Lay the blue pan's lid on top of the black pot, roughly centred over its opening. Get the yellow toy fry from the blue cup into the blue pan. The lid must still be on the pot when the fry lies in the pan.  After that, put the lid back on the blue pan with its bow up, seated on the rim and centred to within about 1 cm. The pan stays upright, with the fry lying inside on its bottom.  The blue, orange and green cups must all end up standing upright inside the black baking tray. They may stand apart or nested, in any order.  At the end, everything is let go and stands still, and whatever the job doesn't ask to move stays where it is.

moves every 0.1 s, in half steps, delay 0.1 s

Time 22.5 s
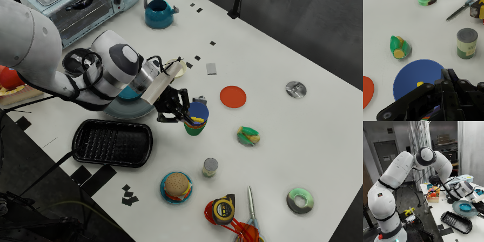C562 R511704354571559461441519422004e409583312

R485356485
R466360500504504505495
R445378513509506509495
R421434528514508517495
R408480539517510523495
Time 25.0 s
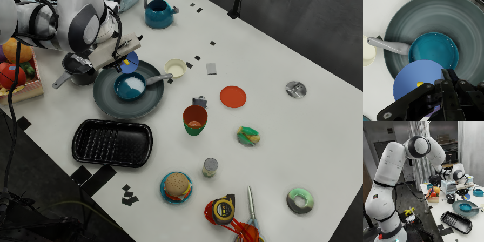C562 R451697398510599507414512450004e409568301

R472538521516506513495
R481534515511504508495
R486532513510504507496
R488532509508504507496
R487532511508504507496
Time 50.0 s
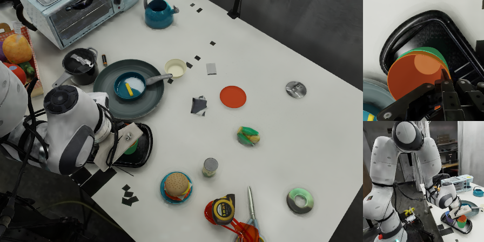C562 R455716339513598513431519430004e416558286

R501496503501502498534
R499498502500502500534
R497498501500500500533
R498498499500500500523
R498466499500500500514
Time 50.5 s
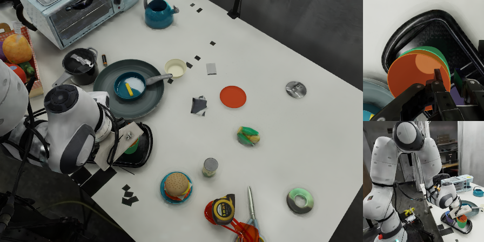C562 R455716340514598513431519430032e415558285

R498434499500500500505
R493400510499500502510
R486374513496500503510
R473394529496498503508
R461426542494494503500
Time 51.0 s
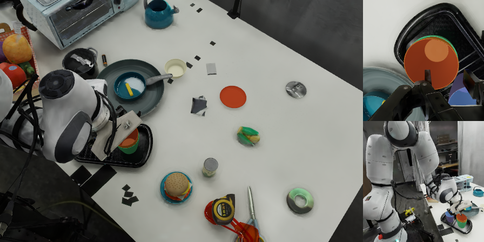C562 R454703346514598515431520431048e412553279

R451464553493492505500
R447488564492492507500
R448500574492494507500
R450504580492496507500
R451508585491496509500
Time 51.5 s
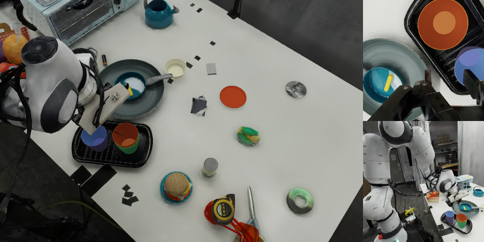C562 R445697358512598513434518427048e407551278

R451508585491498509500
R453508586491498509500
R452508588491498509500
R451508590491496509500
R452508588491496509500
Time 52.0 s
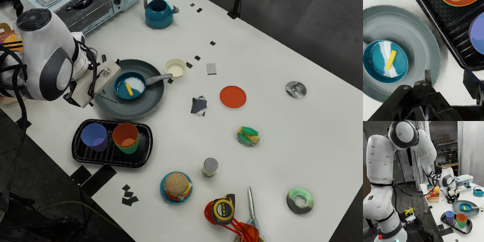C562 R437697373510599510437514424048e407555286

R449508589493496510500
R449508589493496510500
R450508587493498510500
R449508589490498510500
R448508590490498510500
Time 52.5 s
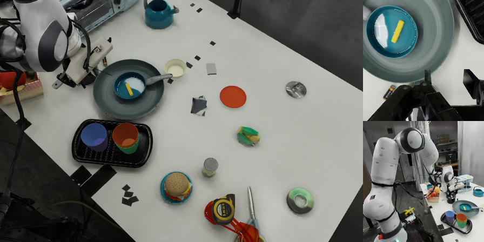C562 R429697389508599507439510421048e407561294

R448508590492496511500
R448508592492496511500
R449508589492496511500
R452506583493498510500
R461506568493498510500
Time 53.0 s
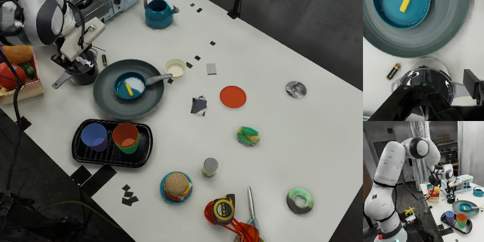C562 R421698405505600504442506419048e406568302

R465504556493498510500
R470504547494500511500
R474502540495500509500
R475500534495500509500
R476500528495500509500
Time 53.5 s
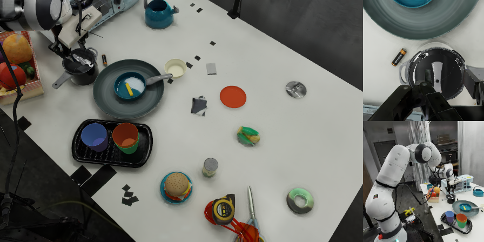C562 R417698413504600503443505418048e406574308

R476500523495500509500
R478498515495500509500
R478498515495500509500
R478498515495500509500
R478498515495500509500
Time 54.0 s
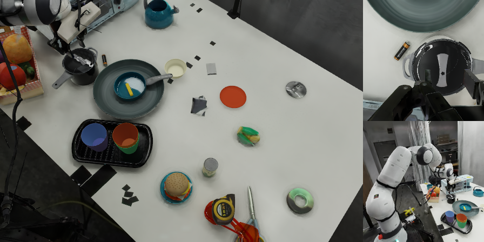C562 R416698417504600502443504418048e405577310

R480498512495500509500
R483498507495500509500
R485498503495500509500
R486498501495500509500
R485496499495500509500
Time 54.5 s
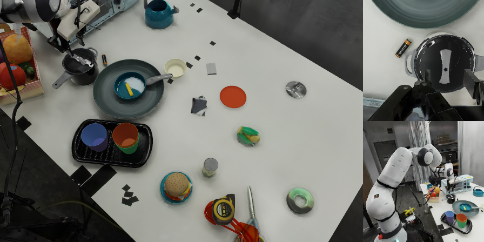C562 R415699418504600502443503418048e405579311

R485496499495500509500
R487496500496500507500
R493498501
hold
hold
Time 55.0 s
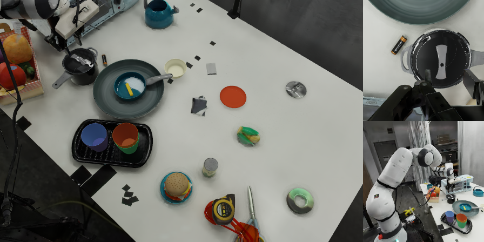C562 R413698418500600499442500418048e405579312

hold
hold
hold
hold
hold
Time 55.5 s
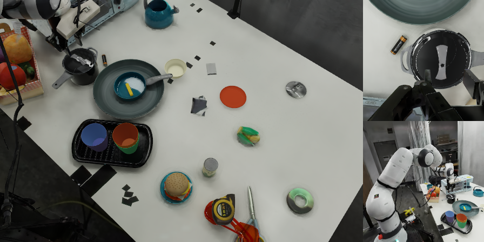C562 R413698418500600499443499418048e405580312

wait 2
R502516496
R503534495503502499500
R503552495
R504562497
R505558498
R506548501
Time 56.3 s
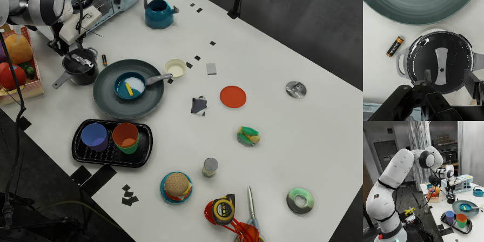C562 R412706417498600499443498418048e406583313

R508530502505500496500
R509516505505500496500
R511508506504500493500
R511504504504500493500
R511502504504500493500
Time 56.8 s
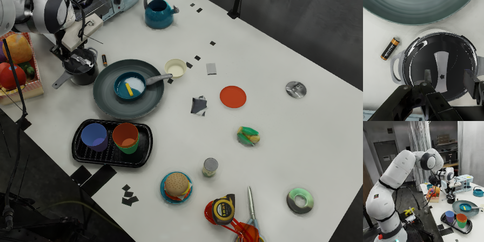C562 R412709417497600499442498418048e407585314

R511502504504500493500
R511502504504500493500
R510504503503500495500
R504504500502500496460
R501504498501502498460
R497502496501502498460
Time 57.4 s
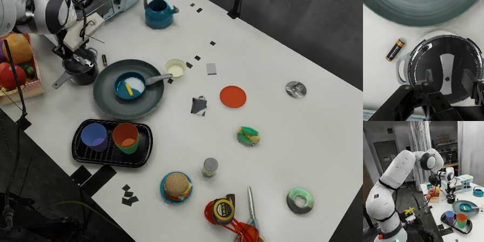C562 R414710418499600501443500418035e406585314

R497500496499502497464
R499498497498502499474
R499496497500500500483
R501496498500500500488
R501496498500500500488
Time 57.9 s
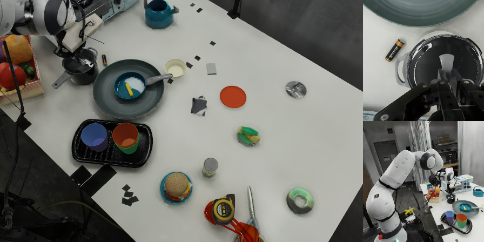C562 R413710418500600501442501418012e406584314

R501496498500500500488
R501496498
R501496498
R501496498
R501496498
R500472496
R499446493
R526440482
R552444471
R566458463497500501490
R579484456
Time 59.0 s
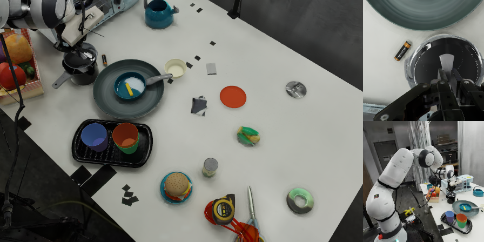C562 R419701417502600503441504419012e407580311

R579504454497496501490
R579516456
R577524462500494500490
R577528467500494500490
R575530470502494501490
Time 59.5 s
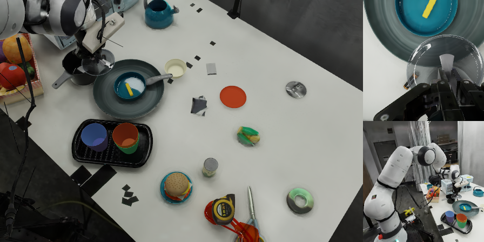C562 R436703409504600501441503420012e412578308

R573534474502494501490
R566538479503494499490
R556538485502494501490
R545538493502492501490
R535534499502492501490
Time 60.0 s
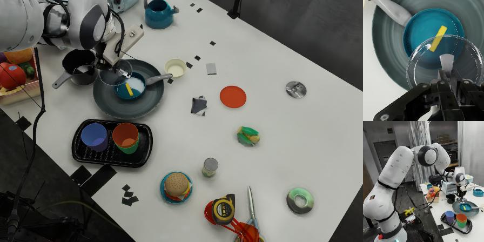C562 R449707403505600501441504420012e417579306

R529530502504492502490
R525526504504494502490
R522524505502494501490
R520524504502494501490
R519524506502494501490
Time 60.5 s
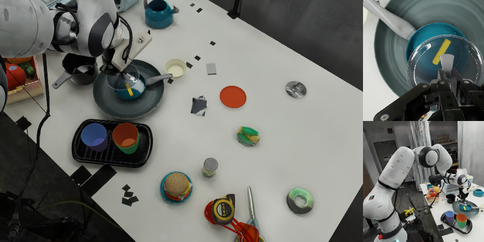C562 R454710401506600501441505419012e419580306

R519524508504494502490
R519522508504494502490
R514520508502494501490
R510518510501494503490
R505516512501494503490
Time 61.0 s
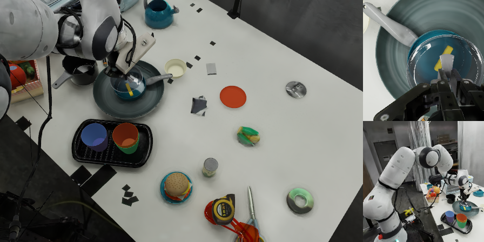C562 R456711400506600502441505419012e420581306

R504514514501494503490
R504514514501494503490
R504514514501494503490
R504514514
R502510513
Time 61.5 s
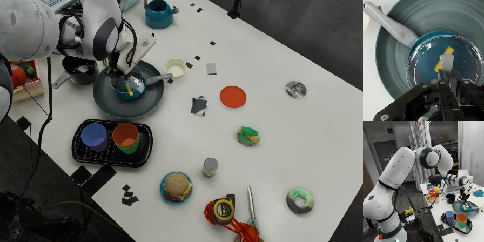C562 R456712401506600502443505418012e420582306

R500506509
R497500505
R496498503
R496496498
R497496496
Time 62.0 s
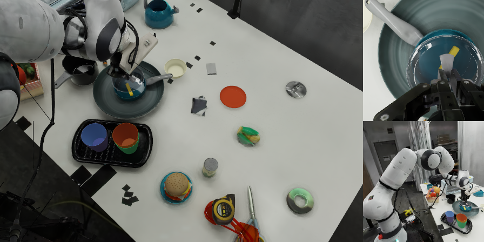C562 R457713403505600503444505418012e421584307

R498498495
R498498495
R498498495
R498498495
R499496497
R499496497
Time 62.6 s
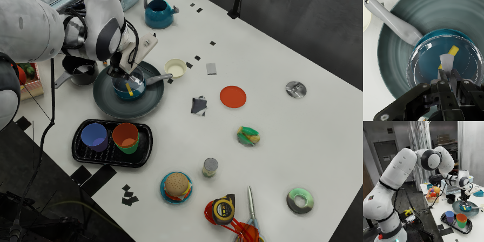C562 R457713402505600502444505418012e421584307

R499496497
R502508492
R504516489
R505522487
R504528489
R501532494
R501532498
R501526503
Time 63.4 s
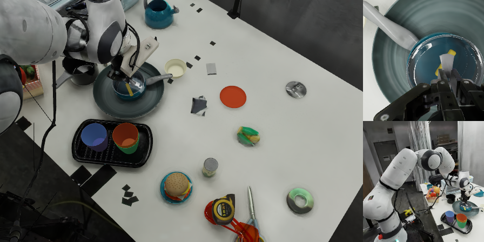C562 R457716400504600500443503418012e422584307

R504524505
R505524507
R507524508506500497490
R507522508506500497490
R507520508505500496490
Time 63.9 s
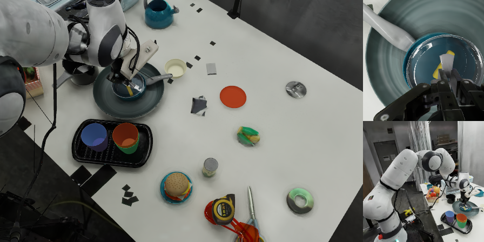C562 R456719400504600501443503418012e422586307

R508516507
R510512507
R510512507
R510510507
R508510507
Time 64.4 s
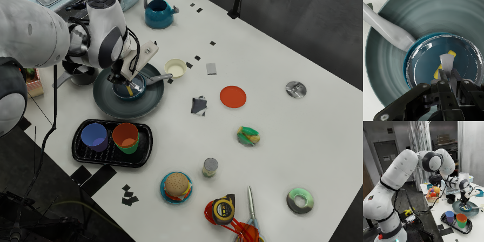C562 R456719400504600502443504418012e422586308

R504508505
R501504503
hold
hold
hold
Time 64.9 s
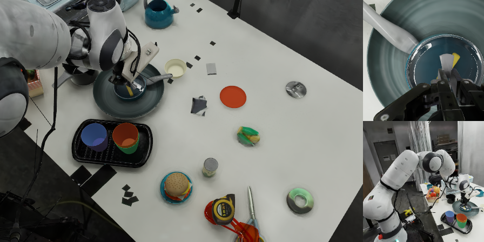C562 R457721401505600502444505418012e422587308

R501498503
R502498505
R503500504
hold
hold
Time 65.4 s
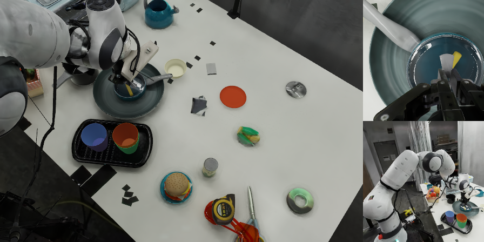C562 R457720401506600503443506418012e422587308

hold
R500502500499500502536
R500502500499500502536
R500502500499500502535
R498500499499500502526
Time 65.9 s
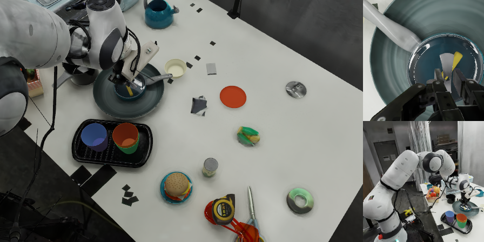C562 R457721402506600503443506418030e422587309

R499496497499500502517
R497490496499500502508
R497460496
R497430496
R496402495
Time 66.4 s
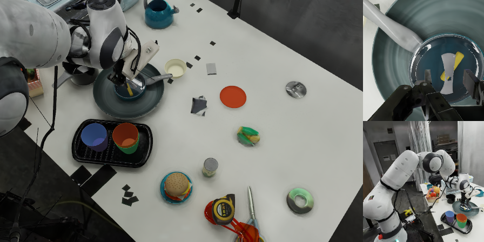C562 R458719402506600503443506418047e421586308

R490382493
R488406489
R485440482
R482474479499500506500
R481494476499498506500
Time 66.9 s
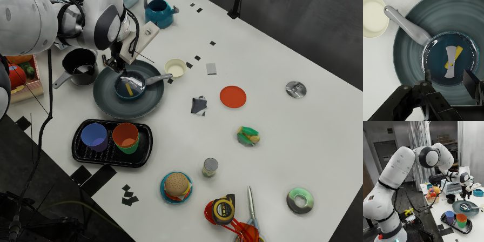C562 R459704404508600503443507418047e420580305

R481498476499498506500
R484496480501500507500
R485490485502500505500
R491488491
R496488495
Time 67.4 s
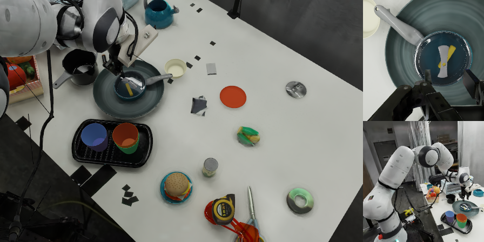C562 R457705401506600502442505418047e420579304

R498494499
hold
R500504504
R502506505
R503504504
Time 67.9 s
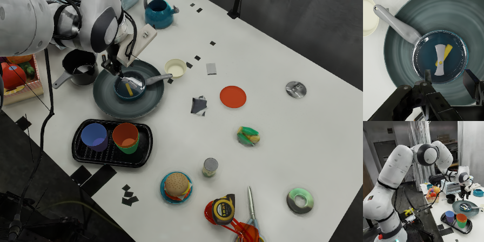C562 R457704401505600503443505418047e420577303

R504504505
R503504504
R503504504
R503504504
R503504504
R503504504
R503504504
R503502504
R503502504
R503500504
R503500504
R503500504
hold
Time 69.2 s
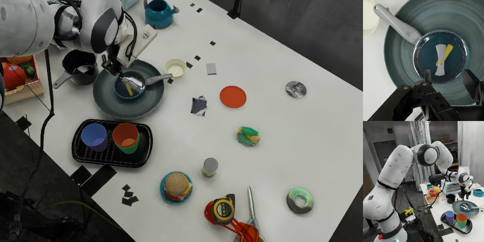C562 R457704401505600503443505418047e420577303

hold
hold
hold
hold
hold
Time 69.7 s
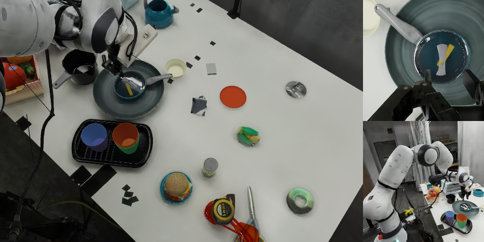C562 R457704401505600503443506418047e420578304

done
